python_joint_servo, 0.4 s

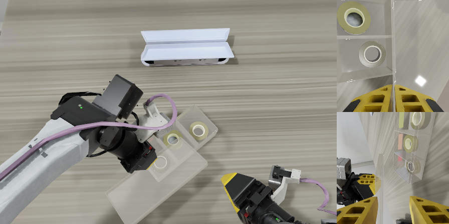R joints 84 42 22 -15 38 112, 127 -78 163, 69 58 -44, -33 -30 -90, 33. L joints -34 85 62 -56 27 14, 197 88 130, -11 -46 -88, -74 -55 39, 2. Camera 39 51 766, 39 -2 -92, -4 -100 0
right.servo_j([1.467, 0.740, 0.388, -0.253, 0.671, 1.955])
right.gripper.move(0.033)
left.servo_j([-0.593, 1.489, 1.078, -0.975, 0.469, 0.236])
left.gripper.move(0.002)

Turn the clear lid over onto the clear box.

right.servo_j([1.472, 0.728, 0.372, -0.186, 0.741, 1.954])
right.gripper.move(0.034)
left.servo_j([-0.712, 1.691, 1.289, -0.891, 0.419, 0.070])
left.gripper.move(0.000)
